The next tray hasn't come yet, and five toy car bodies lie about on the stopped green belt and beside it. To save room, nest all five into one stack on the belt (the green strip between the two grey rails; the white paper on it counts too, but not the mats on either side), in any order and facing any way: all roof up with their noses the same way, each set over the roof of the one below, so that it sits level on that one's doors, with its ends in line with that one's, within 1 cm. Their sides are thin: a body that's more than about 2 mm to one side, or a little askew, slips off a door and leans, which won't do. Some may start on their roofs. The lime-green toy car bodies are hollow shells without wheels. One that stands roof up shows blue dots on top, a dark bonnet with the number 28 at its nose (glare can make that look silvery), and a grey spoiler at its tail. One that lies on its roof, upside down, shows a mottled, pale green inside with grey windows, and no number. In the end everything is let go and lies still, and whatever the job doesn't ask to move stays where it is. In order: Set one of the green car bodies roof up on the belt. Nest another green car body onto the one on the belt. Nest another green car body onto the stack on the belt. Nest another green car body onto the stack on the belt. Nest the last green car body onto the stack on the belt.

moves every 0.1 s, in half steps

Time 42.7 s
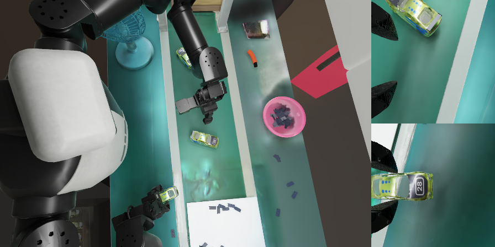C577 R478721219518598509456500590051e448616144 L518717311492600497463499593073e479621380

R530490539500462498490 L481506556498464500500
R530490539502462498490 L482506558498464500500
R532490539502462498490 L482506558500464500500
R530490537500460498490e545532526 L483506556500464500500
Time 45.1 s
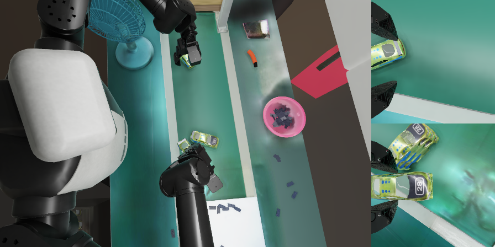C577 R503713267487598517420500440051e500606185 L503724378501600494404499471073e437611404

R529500529498464498490 L490504545502472500500
R527500532500464498490 L490506545500474500500
R527500532500464498490 L492504545500474500500
R527500532498462498490 L492504543502474500500
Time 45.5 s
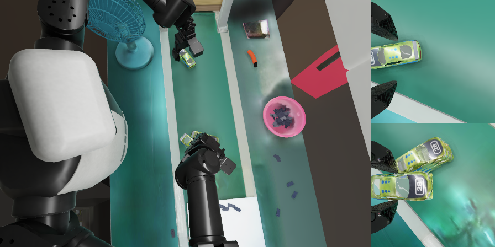C577 R507713273483598514437500422051e503603193 L501725386502600494411499455073e435610404

R527502530498464498490 L494504537502478500500
R520502518500480498490 L496502522500488500500
R517500514500484500490e507488531 L497502514500492500500
R514500517498480500490e507486535 L497502510500492500500
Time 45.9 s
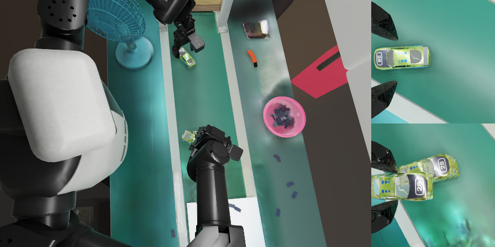C577 R510713279481598510456500410051e505602201 L500726391503600495417500445073e434610404

R520498516498482498490 L497502510500492500500
R513500513500486498490 L499502510
R509502505500492498490 L499500506
R505504506500494500490 L498500504500498500500
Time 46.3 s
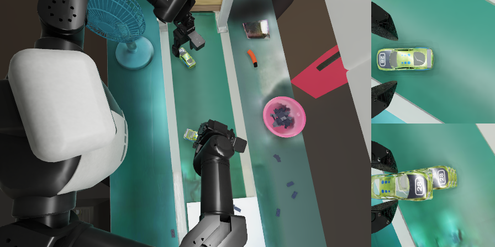C577 R513713281481598508464500407051e505602206 L500726393503600495418500442073e434609404

R505504506500492500490 L498502504500496500500
R507506507500492500490e502496520 L498502504
R507506507500492500490e502496522 L498502504500496500500
R509504507500492500490 L499502506500494500500
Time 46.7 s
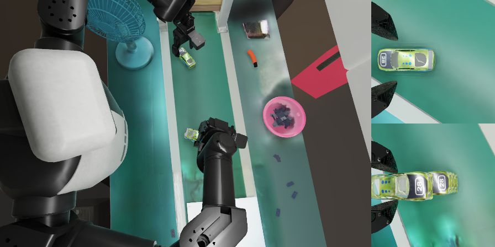C577 R513714283480598507471500404051e506602209 L499726394503600495420500440073e434609404

R506502503 L498502504
R504502500
hold
hold
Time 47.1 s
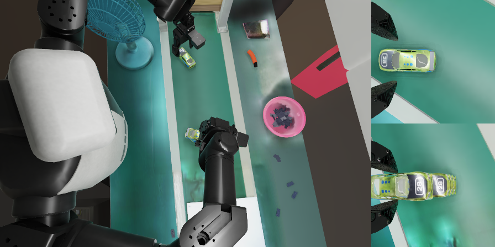C577 R514714283480598506472500404051e506602210 L499726395503600496421500439073e434609404

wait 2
R504502500 L500504500
R508502499 L502508500
R510502499 L502512498
R508502497 L502510496
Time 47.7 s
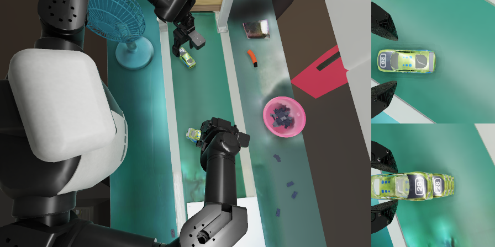C577 R515714283480598506472500404051e506603210 L500727395504600496421500439073e434610404

R506504497 L500510496
R506504499 L500512498
R508504499 L500514498
R506504499 L500510498
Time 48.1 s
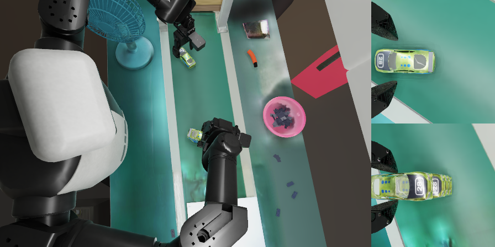C577 R517715283480598506472500404051e506603210 L500729395504600496421500439073e435611404

R506506497 L500510498
R506506499 L500512498
R508506499 L500512498
R506504499 L500510498
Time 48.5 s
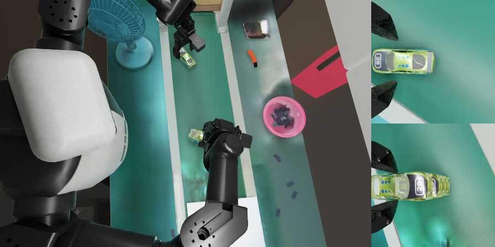C577 R518716282480598506472500404051e506604211 L500731394504600496421500439073e436612404

R504506498498500500506 L500510498
R502508500 L498512498
R502510500 L498514498
R502508500 L498510498
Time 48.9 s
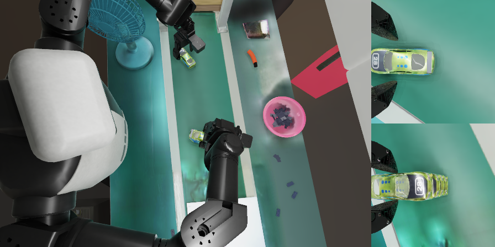C577 R518717282480598505472499404051e506605212 L500733395504600496421500439073e437612404

R502508500502500500508 L500510498
R502510502 L500512498
R502510500e501496508 L498512498
R502506500e501494508 L498510498500500502491
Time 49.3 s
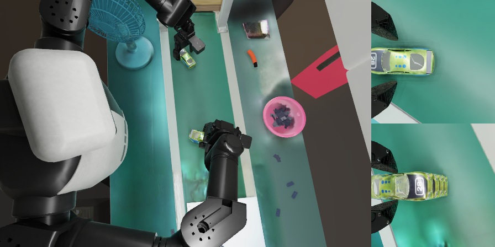C577 R518720282479598506472500404051e506606212 L500735394504600496421500439073e438613403

R502502500 L500508498500500502491
L500504498500500500492
hold
hold
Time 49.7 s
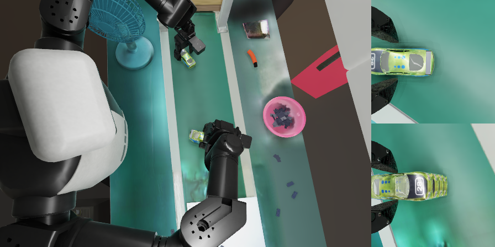C577 R518720282479598506472500404051e506606213 L500736394503600496421500439065e438614403

hold
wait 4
R500500500500500500514 L500500500500500500460
R500500500500500500512 L500500500500500500460
R500500500500500500509 L500500500500500500460
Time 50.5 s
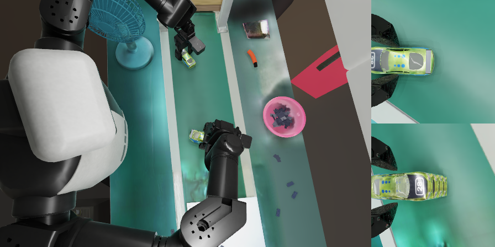C577 R519720282480598506472500404061e506606213 L500736394503600496421500439051e438613403

L500500500500500500460
L500500500500500500460
L500500500500500500460
hold
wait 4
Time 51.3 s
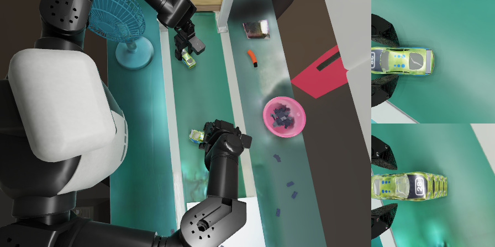C577 R519720282480598506472500404062e506606213 L500736394503600496421500439051e438613403

R500486500500500500512 L500484500
R500470500500500500512 L500466500
R495438490500500500509 L509442487500510500490
R490414481 L515428470500520498490
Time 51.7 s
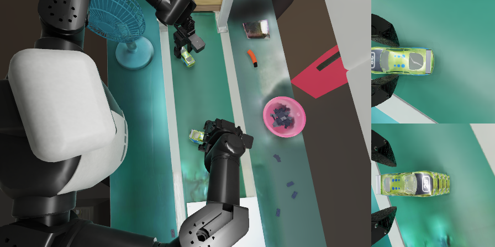C577 R517712281479598506472500404073e506600210 L499728392502600496418499443051e436611404

R483420470 L520448456500526496490
R476438462 L518476454500528498490
R474454460 L512490455500526500490
R474456458 L513490450500528500490
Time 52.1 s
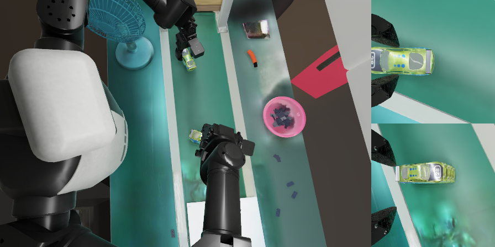C577 R513699274480598506472500404074e503590200 L502723384501600496409500460051e436610404

R469454455 L513490447498532500490
R476462464 L512492457498526498490
R476462462 L512492455500526500490
R472456457 L515488446500534500490
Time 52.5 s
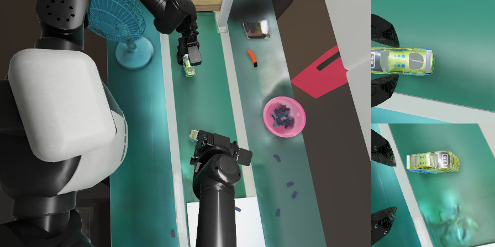C577 R508691266479598506472500404074e499583191 L504721374500600495402499480051e438612404

R481468470e479464472 L514490454498524498490
R481470470e477466474 L512492459500524500490
R474462460 L515490446502534500490
R474456458 L519486428500542498490
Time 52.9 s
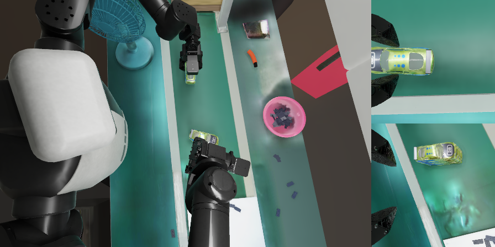C577 R503684259480598506472500404074e494577183 L507719364499600495400499502051e443613402

R474458460 L516486432498540500490
R474462464 L518488434498540500490
R477464466 L520488436500540498490
R479468470 L518486436500538498490
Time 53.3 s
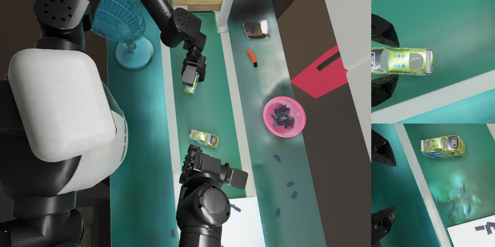C577 R499676251480598506472500404074e487573175 L510717350498600495405499531051e449615400

R481470472 L518486434500540500490
R482472476 L520486434500540500490
R482474478 L522486436500540498490
R486482481 L520486438502540498490
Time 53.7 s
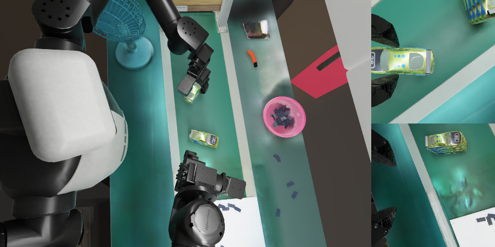C577 R496671246480598506472500404074e482572169 L512714337496600496418499558051e458617396

R489486487 L520486436502538498490
R491490489 L520486436500538498490
R491490491 L522488436500540500490
R493492491 L522488438500540500490
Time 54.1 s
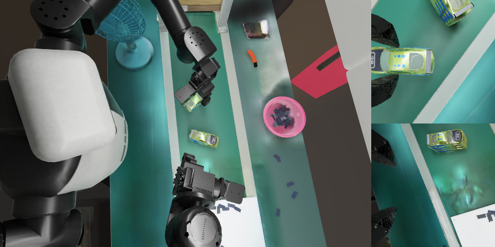C577 R494669244480598506472500404074e479571166 L515712323494600497438499579051e468618390

R493492493 L522486436500540498490
R493492493 L522486438502538498490
R493494493 L522486436502538498490
R493496495 L522486436500540498490
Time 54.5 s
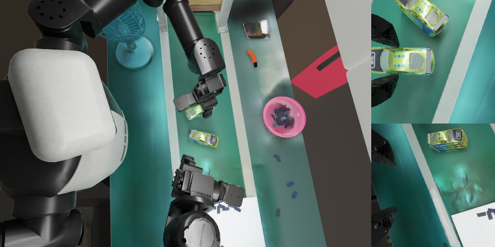C577 R494668243480598506472500404074e477571164 L518709310494600498464499593051e478618381

R494496497 L522486438500540498490
R496496496 L522490438500538498490
R496496496 L522494436500538498490
R496498496 L522498436502538498490
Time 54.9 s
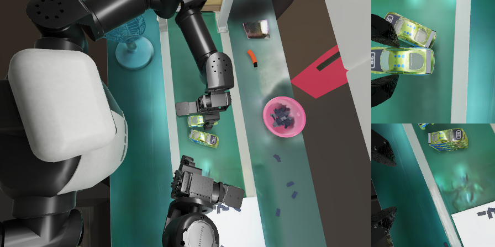C577 R493667243480598506472500404074e477571164 L521708297494600500492500600051e487618370

R496498498 L522498440502536498490
R496500498 L516498460500522498490
R496500498 L515498470500518498490
L513500469502520500490
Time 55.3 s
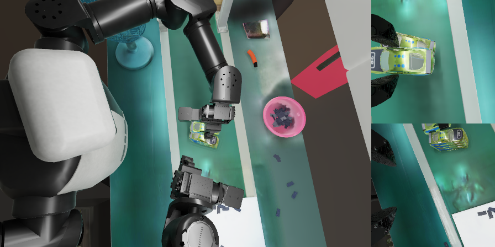C577 R493667242480598506472500404074e476571164 L523708289494600501510500599051e493618360

L513498465500520498490
L511498473500516498490
L511498487502508500490
L509500487500506498490
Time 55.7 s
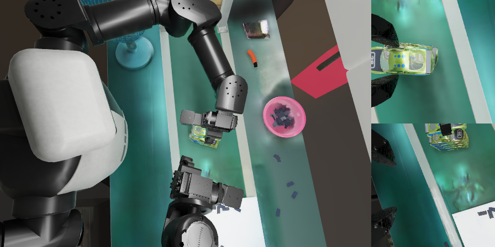C577 R493667242480598506472500404074e476572163 L525708284494600501520500598051e496617353

L507502487500508498490
L505504487500508500490
L507504487500506500490
L509502489502506498490
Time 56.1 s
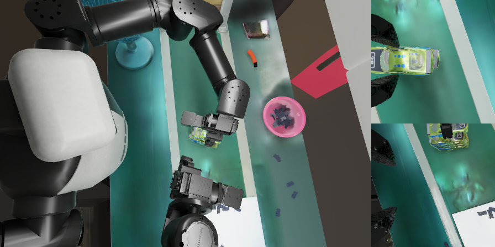C577 R493667242480598506472500404074e476572163 L525709282494600502525500597051e497617350

L507502489502506498490
L505502489500506500490
L506500495
L506500499
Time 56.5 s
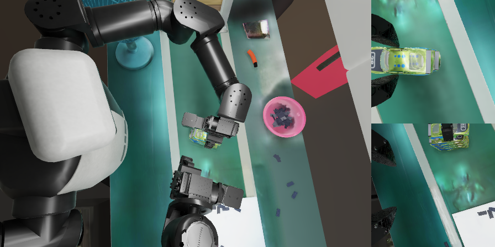C577 R493667242480598506472500404074e476572163 L526709280494600502528500596051e497617348

L504500500
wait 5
L494500501
L484504502
L478510504
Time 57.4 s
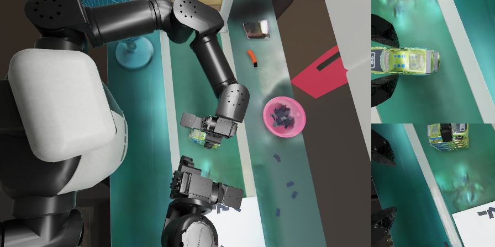C577 R493667242480598506472500404074e476572163 L524709280495600502528500596051e497618348

L478514506500500500490
L484510506
L490510503500500500506
L494512503
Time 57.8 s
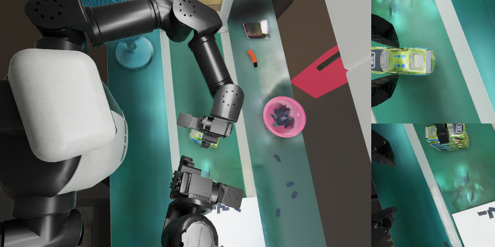C577 R493667242480598506472500404074e476572163 L522711281496600502528499596051e496619350

L492514503
L494508503
L496508500500500500507
L498510500
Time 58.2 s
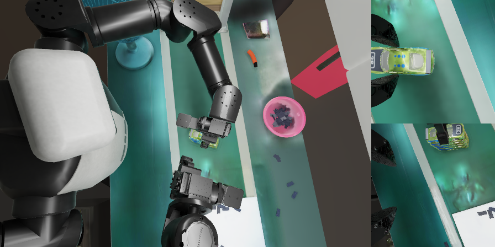C577 R493667242480598506472500404074e476572163 L522713281496600502528499596051e496620350

L496508500500500500509
L498506500
L498504500
hold
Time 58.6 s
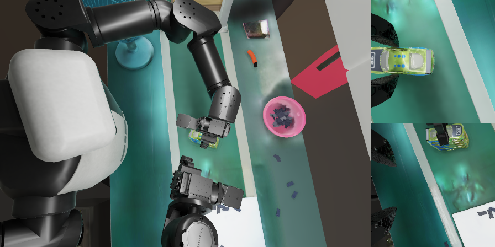C577 R493667242480598506472500404074e476572163 L522714281496600502528499596051e496620350

hold
hold
L500500500500500502514
L500500500500500500513
L500500500500500500510
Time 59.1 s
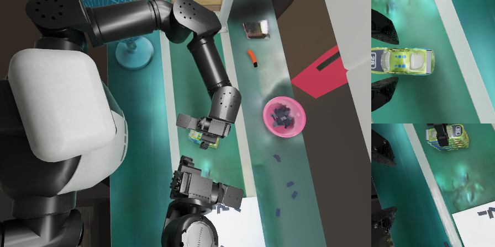C577 R493667242480598506472500404074e476572163 L522714281496600502528499596061e496620350

hold
hold
hold
hold
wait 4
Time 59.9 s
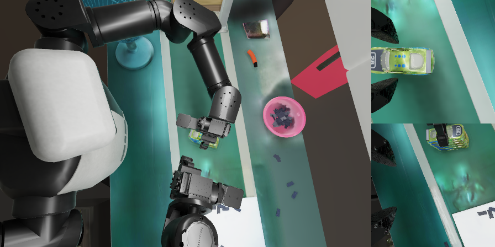C577 R493667242480598506472500404074e476572163 L522714281496600502528499596063e496620350

L500488500500500500511
L500474500500500500511
L502444500500500500509
L502422498
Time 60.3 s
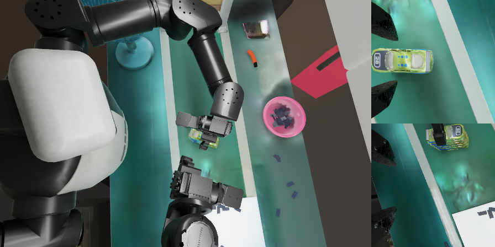C577 R493667242480598506472500404074e476572163 L521707281494600502528499596073e496617351

L506426497
L506438499
L504466502
L504488500
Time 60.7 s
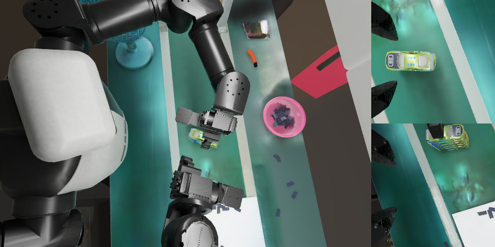C577 R493667242480598506472500404074e476572163 L522697281495600502528500596073e497612353

hold
hold
hold
hold
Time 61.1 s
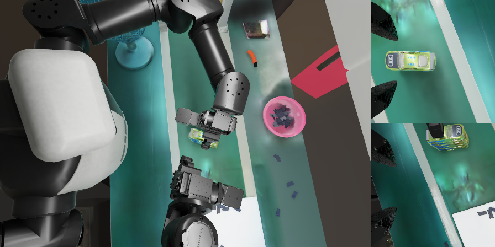C577 R493667242480598506472500404074e476572163 L521697281495600502528499596073e497612353

hold
hold
hold
hold
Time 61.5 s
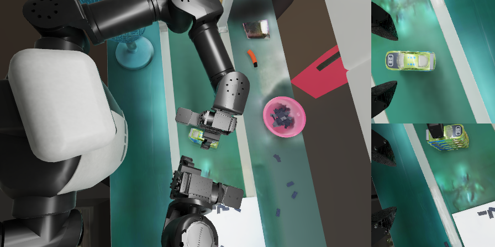C577 R493667242480598506472500404074e476572163 L521697281495600502528499596073e497612353

hold
hold
hold
hold
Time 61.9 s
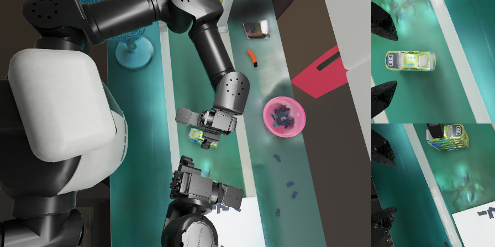C577 R493667242480598506472500404074e476572163 L521697281495600502528499596073e497612353

done
